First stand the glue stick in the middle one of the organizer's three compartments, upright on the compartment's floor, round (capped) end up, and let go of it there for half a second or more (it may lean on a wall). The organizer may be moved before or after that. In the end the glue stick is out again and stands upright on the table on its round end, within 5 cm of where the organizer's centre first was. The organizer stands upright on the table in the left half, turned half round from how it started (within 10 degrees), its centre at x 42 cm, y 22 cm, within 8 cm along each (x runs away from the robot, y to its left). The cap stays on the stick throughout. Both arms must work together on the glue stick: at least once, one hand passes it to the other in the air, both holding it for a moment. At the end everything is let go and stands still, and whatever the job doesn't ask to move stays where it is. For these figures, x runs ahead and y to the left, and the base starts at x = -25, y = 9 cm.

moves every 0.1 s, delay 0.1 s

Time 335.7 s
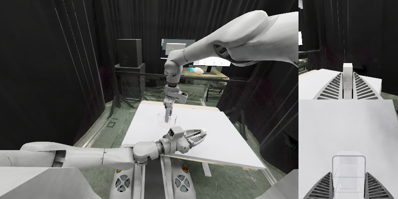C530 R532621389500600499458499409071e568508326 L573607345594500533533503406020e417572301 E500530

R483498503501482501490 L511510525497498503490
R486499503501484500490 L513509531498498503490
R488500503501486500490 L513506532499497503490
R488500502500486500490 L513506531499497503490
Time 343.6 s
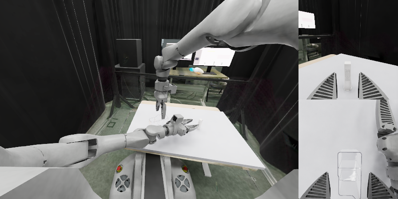C530 R519613391500600500532500405086e560497323 L579625382589516542543500410049e436573309 E500530

hold
hold
hold
hold
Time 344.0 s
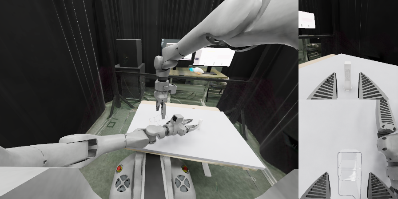C530 R519613391500600500532500405086e560497323 L579625382589516542543500410049e436573309 E500530

done
